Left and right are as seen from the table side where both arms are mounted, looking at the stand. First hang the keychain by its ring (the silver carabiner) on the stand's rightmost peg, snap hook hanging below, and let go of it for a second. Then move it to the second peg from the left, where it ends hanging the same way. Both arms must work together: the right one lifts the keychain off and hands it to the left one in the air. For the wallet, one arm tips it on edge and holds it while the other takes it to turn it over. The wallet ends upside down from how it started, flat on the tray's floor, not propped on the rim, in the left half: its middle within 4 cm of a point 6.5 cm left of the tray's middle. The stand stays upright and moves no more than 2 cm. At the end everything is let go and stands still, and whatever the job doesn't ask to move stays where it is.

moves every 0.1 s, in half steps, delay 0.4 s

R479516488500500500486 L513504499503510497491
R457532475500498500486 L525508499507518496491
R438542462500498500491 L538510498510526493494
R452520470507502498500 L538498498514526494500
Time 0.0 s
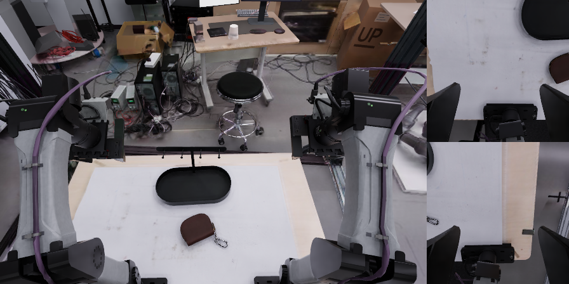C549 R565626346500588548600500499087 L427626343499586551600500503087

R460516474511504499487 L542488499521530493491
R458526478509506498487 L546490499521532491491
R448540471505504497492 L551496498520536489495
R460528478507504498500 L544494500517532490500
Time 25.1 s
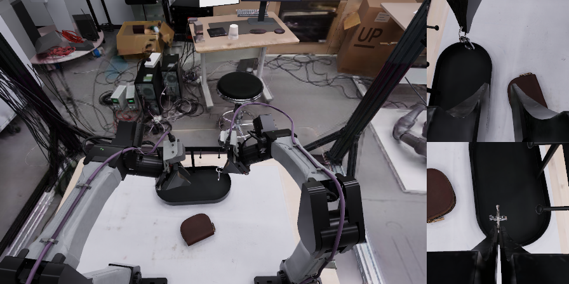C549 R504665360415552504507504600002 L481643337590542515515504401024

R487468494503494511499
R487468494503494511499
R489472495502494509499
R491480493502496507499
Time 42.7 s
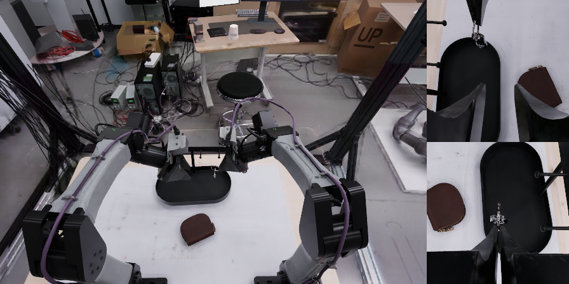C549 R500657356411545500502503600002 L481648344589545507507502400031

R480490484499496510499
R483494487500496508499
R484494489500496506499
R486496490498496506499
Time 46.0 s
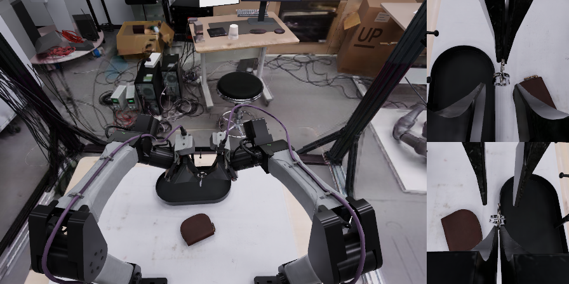C549 R491652347406533495495503600002 L486650344590542504506497400031

L504502495505498504500
L504502495505498504500
L502500494505498504500
L501496498
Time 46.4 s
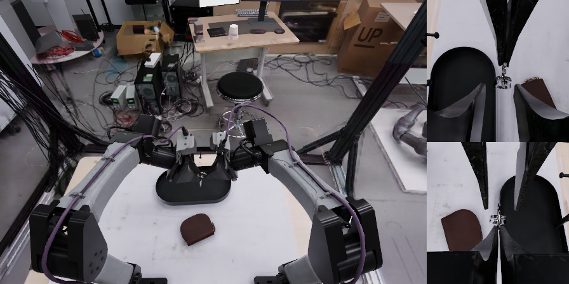C549 R491652347406533495495503600002 L487650345591542504506497400031

hold
hold
hold
hold
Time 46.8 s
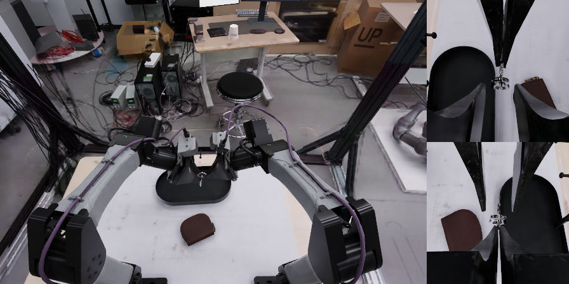C549 R491652347406533495495503600002 L487651344590543506507498400031

hold
hold
L501502498500502500490
L502502499500502500490
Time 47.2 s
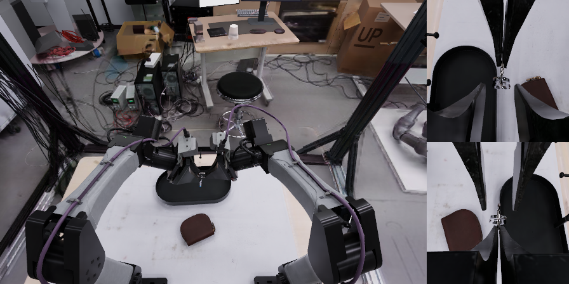C549 R491652347406533495495503600002 L487651344590544507508499400031

L502502499500502500471
L502502499500500500478
L500502500500500500490
hold
hold
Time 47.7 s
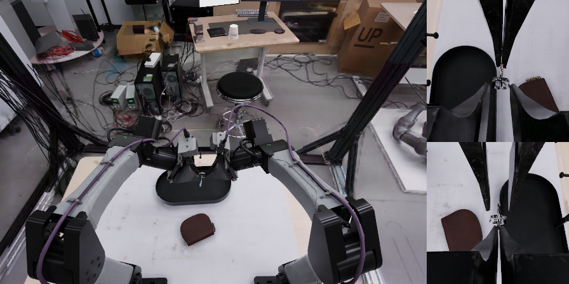C549 R491652347406533495495503600002 L487651344590544506507499400016

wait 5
R500498500500500500529
R500498500500500500529
R500498500500500500521
hold
hold
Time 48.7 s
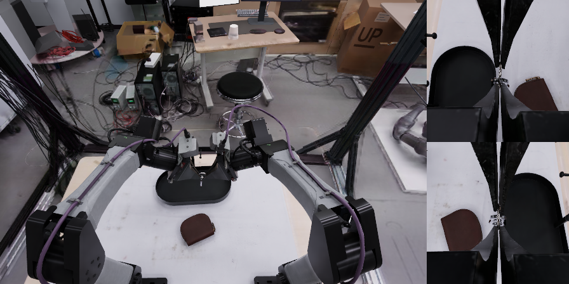C549 R491652347406533495495503600005 L488651344590544506507499400002

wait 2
R516494502
R530488502
R529488502
R519486505
R508492502
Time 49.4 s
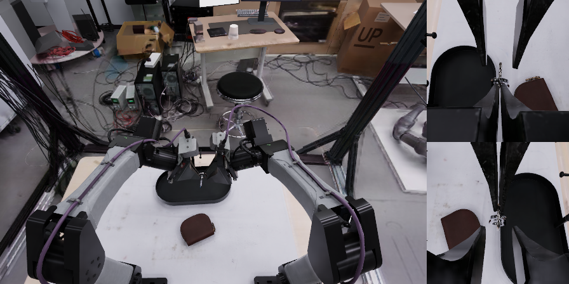C549 R491652347406534494495503600030 L487651344590544506507499400002

R503492503
R508490500506498500500 L474508511503500505498
R512488495511496499500 L446516520507498512498
R515488492513496498500 L430522526508498517498
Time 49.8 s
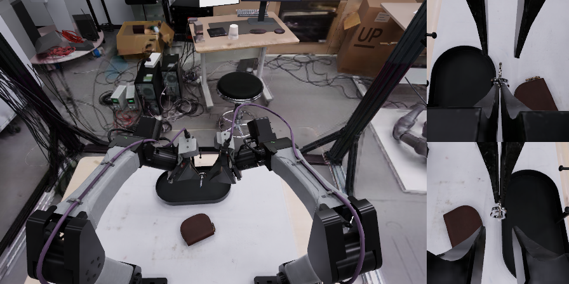C549 R493652347406534494495504600030 L487651344590544506507499400002

R497492480518494495500 L421528529503500518498
R482494474523494494500 L429530523501504517498
R475496470525494493500 L439528516498506514498
R475504470524496490500 L450522507497506512498
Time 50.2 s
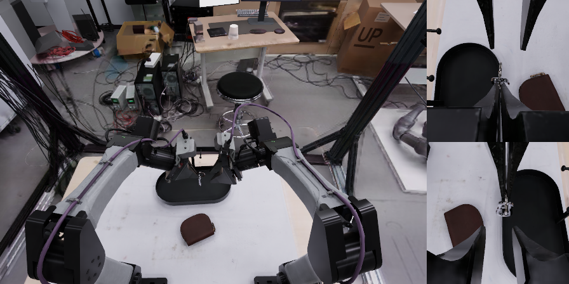C549 R494652346406534493494503600030 L484652346589545509508504400002

R484508485519500491500 L460516503495506509498
R494508498515504492500 L474512505494504507498
R502506507510506494500 L483508508493502504498
R504502507509506496500 L488506511491502502498
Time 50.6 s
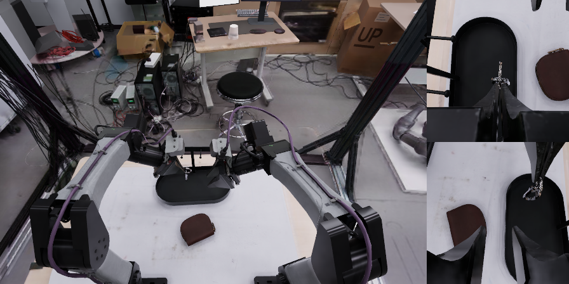C549 R491651341407536490488496599030 L474655351585552511508509401002

R505502505507506496500 L490506514491500502498
R505502504507506498500 L490506514489500501498
R505502504507506498500 L490508512489500501498
R503498503507504498500 L491506510490500499498
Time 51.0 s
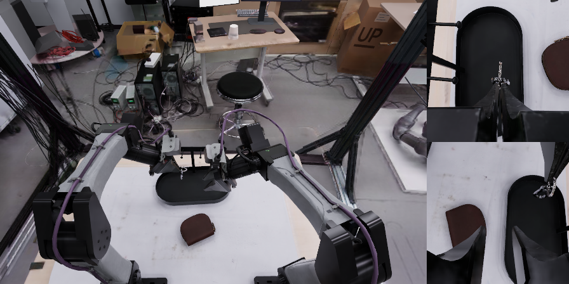C549 R489652339408539491487492599030 L470656353584554511506511401002

R501496504 L491508504490500499498
L490506497490498499498
L493506496490498499498
L493504496490498499498
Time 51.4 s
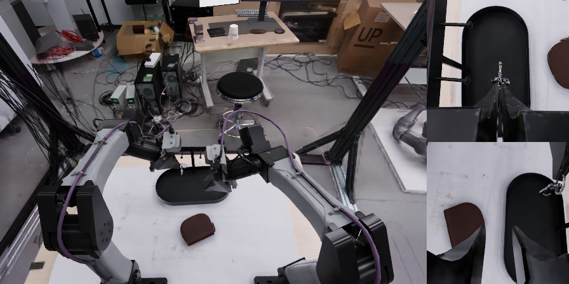C549 R490652340408540493488491599030 L470656357583554511505511401002

L493504496490498499498
L493504496490500499498
L497504495492500500498
L500502494
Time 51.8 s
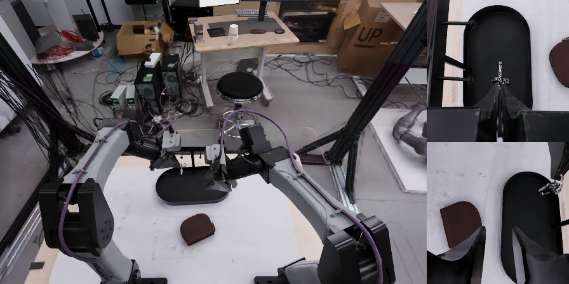C549 R490652340409540494489489599030 L470656357583554510505511401002

L501500496
hold
hold
hold
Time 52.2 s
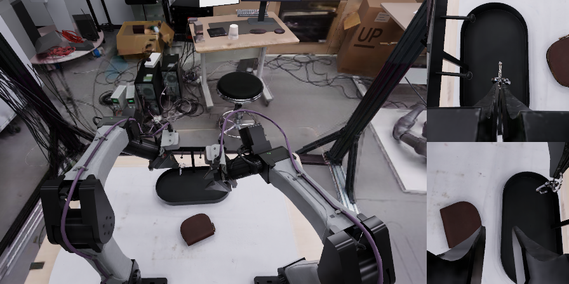C549 R490652340409540495489489599030 L469657357583555509506507400002

hold
L499500510
L498502516
L496504520
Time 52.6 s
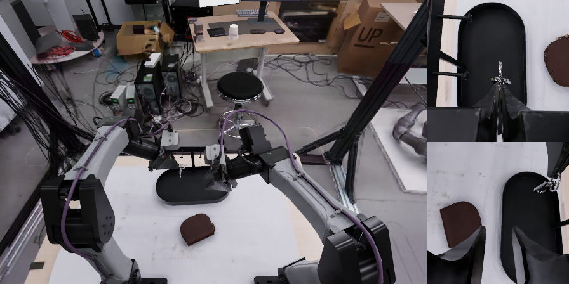C549 R490652340409540495489489599030 L469657356583555508506506400002

L497504518
L496502513
L496502513
L496500513
L498502514
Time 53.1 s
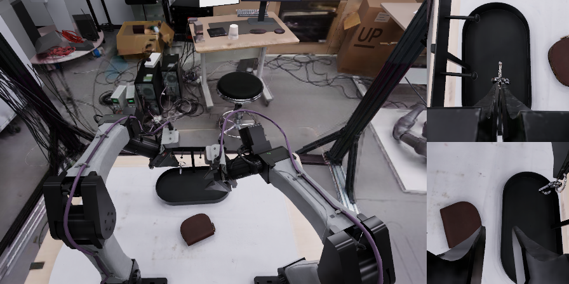C549 R490652340409540495489489599030 L469657359583555508505507400002

L497502510
L499502504
hold
hold
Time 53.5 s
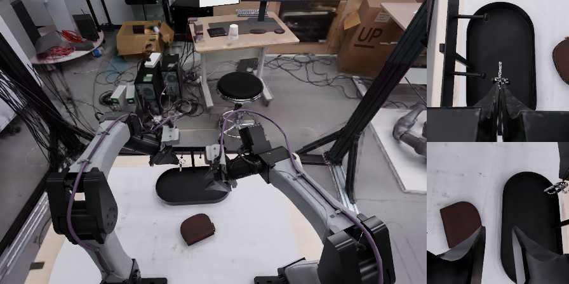C549 R490652340409540495489489599030 L469657361583555508505507400002

hold
L497502503
L498502508
L497502512
L499502512
L499500510
L499500510
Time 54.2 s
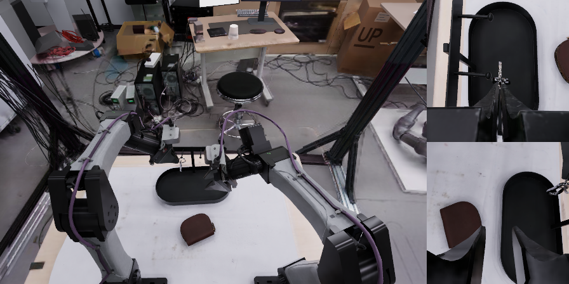C549 R490652340409540495489489599030 L469657363583555508505507400002

L499500510
L499502510
L499502510
L499502510
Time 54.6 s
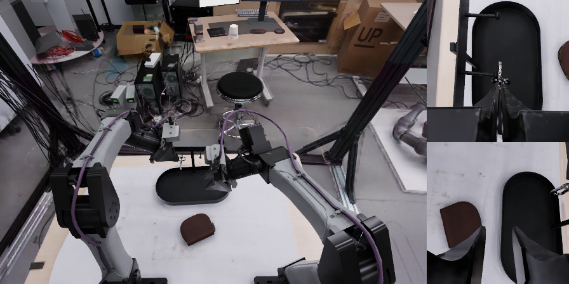C549 R490652340409540495489489599030 L468657365583555508506507400002

L498502508
hold
hold
hold
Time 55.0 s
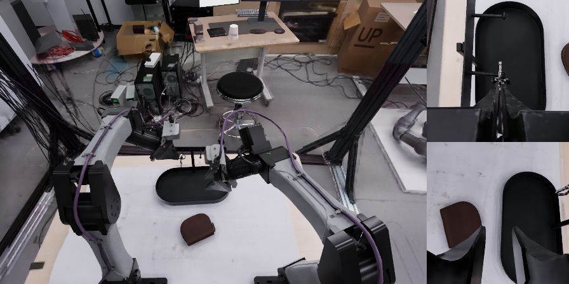C549 R490652340409540495489489599030 L468657366583555508506507400002

hold
L500508506
L499514510
L499512510500500500514
